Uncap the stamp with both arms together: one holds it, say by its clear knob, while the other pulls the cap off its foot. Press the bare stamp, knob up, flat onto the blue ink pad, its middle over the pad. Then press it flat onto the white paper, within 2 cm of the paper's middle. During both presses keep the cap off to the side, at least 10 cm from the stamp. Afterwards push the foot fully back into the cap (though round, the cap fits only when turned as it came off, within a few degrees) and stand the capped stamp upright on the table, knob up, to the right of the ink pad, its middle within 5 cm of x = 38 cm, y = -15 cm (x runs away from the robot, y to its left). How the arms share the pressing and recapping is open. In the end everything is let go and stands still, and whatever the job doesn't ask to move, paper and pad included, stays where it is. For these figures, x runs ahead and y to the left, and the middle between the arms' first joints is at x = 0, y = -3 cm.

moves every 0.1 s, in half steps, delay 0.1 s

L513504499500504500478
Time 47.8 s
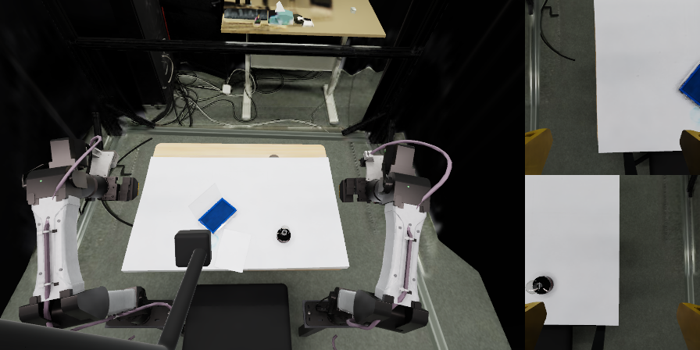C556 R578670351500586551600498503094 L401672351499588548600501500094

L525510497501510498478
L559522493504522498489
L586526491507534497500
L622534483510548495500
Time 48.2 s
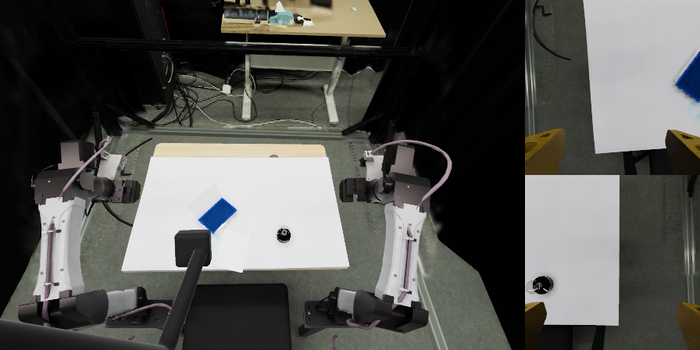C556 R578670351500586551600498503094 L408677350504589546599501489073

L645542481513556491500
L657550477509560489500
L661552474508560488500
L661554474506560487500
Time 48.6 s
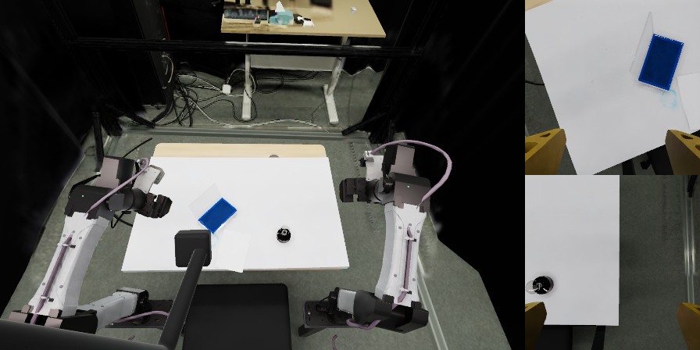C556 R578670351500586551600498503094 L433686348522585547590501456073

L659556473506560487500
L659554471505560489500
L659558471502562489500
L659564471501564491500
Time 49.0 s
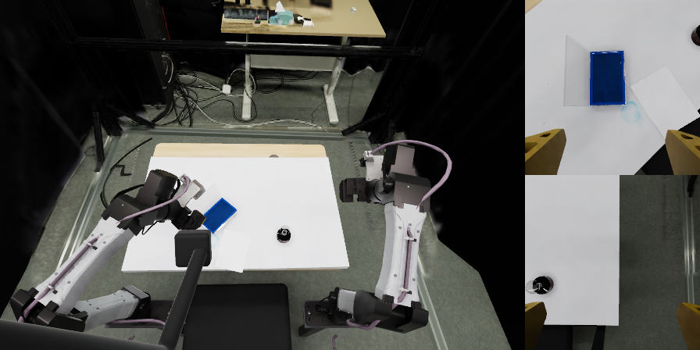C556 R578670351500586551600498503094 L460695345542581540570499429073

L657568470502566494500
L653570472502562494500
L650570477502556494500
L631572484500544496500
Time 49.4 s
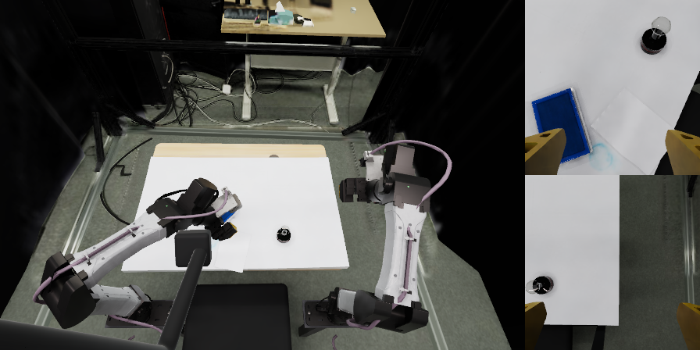C556 R578670351500586551600498503094 L487707343555579527544499410073

L617566491500534496500
L607554504503522495500
L603544513504516493500
L583522515504510493500
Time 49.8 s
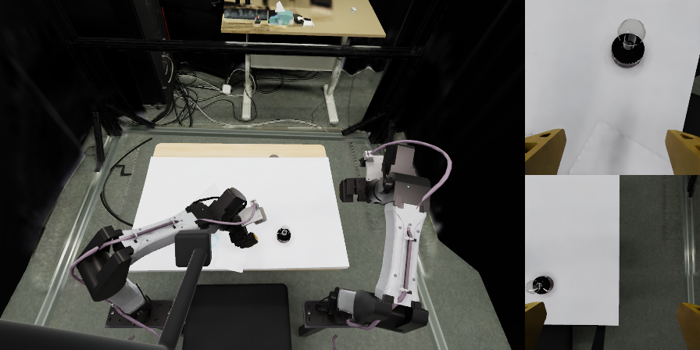C556 R578670351500586551600498503094 L503722342557580518531499405073

L561508515504506493500
L541490514504502493500
L530478512505502492500
L524476511505500492500
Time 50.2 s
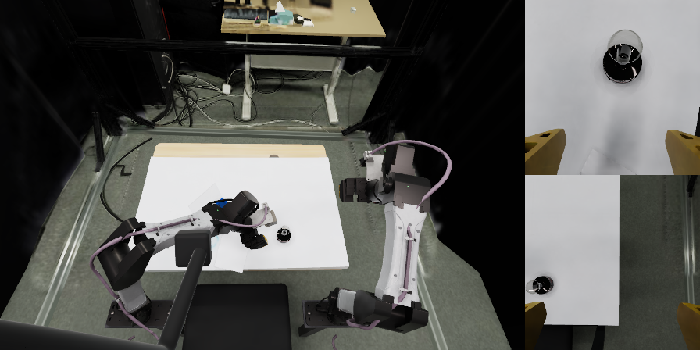C556 R578670351500586551600498503094 L508726343557580516529498404073

L522476510504500493500
L521478508504500493500
L521478508504500493500
L516484505
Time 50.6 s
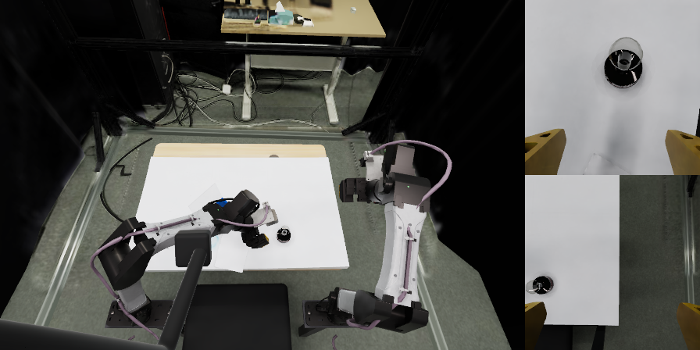C556 R578670351500586551600498503094 L510724344559579517529499404073

L510492504
L505498503
hold
hold
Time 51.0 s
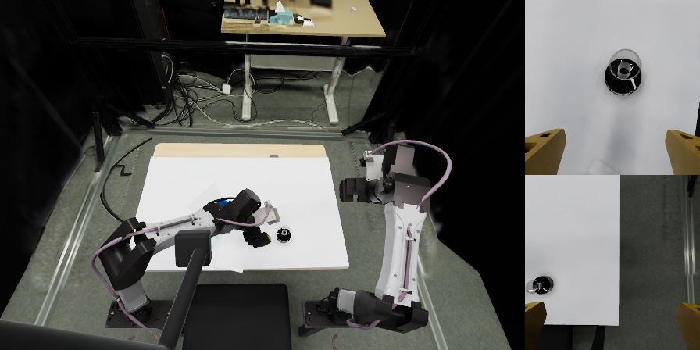C556 R578670351500586551600498503094 L511724344560578517529499404073

hold
hold
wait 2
L509504501500500500487
L518510502500500500487
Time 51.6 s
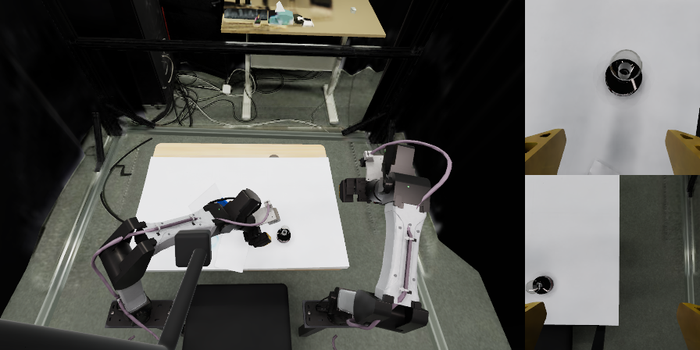C556 R578670351500586551600498503094 L511723344560578518529499404067

L541526502500500500494
L557540503
L564548503
L562548504
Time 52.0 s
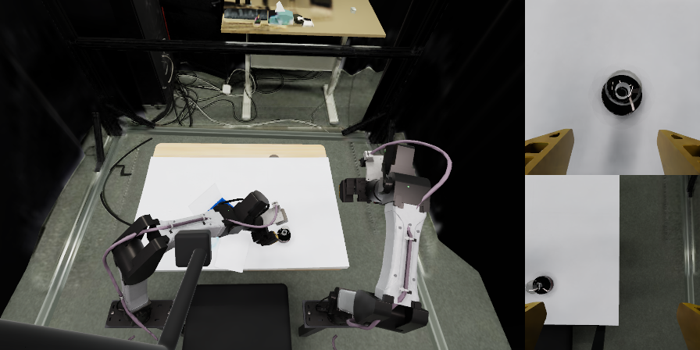C556 R578670351500586551600498503094 L520729345561578518528500404061

L552536507
L544526509
L534516510
L528512508
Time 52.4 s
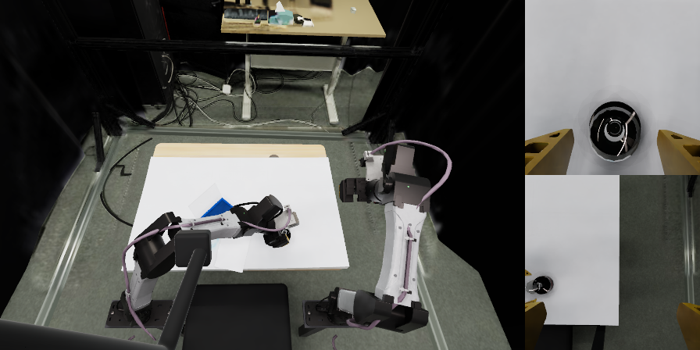C556 R578670351500586551600498503094 L529734346560578518529500404061

L516510505
L504508500
L498506499
L498504499
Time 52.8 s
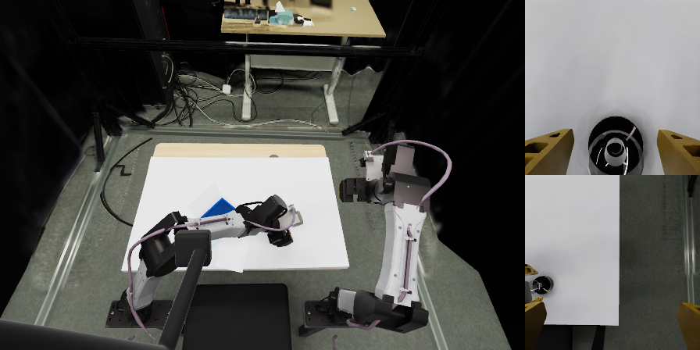C556 R578670351500586551600498503094 L531735347560578518529499404061

L498504499
L499504497
L498504499
L498504499
L498504499
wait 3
L498502499499500502460
L498502499499500502460
L500502500500500500460
L500500500500500500470
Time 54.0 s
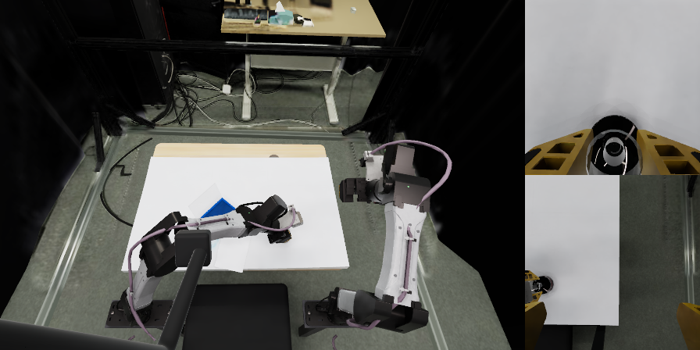C556 R578670351500586551600498503094 L531735347560578518529499404031

L500500500500500500470
L500500500500500500470
R493508503503494502492 L500486500
R486518508508488505492 L500470500
R466538516519470515500 L490438520
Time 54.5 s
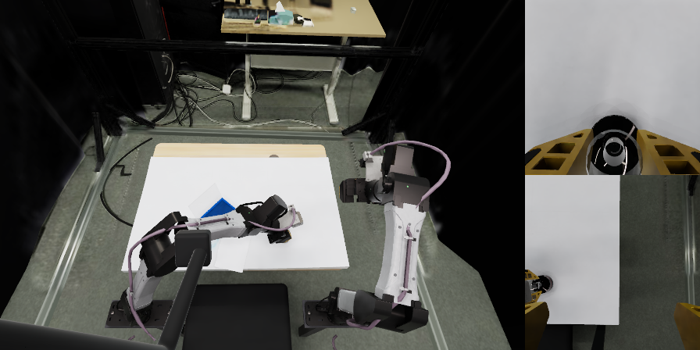C556 R578673352499587550600498504087 L530735347559579517529499404031

R446546518531454522500 L482406539502502497490
R421564521542434531500 L462392585505506492490
R400578526549420538500 L440390628507508485490
R387586525550410544500 L430402640509512487490
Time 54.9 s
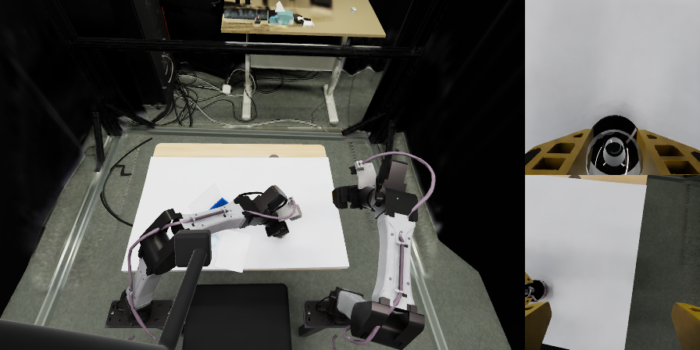C556 R571687359477574563596506528087 L524726357556582516531498405031

R379586522552404545500 L434420626508516488490
R378580520555402547500 L460452581504520490490
R381586519554402549500 L477478547503520492490
R375588513549406550500 L491488518502516494490
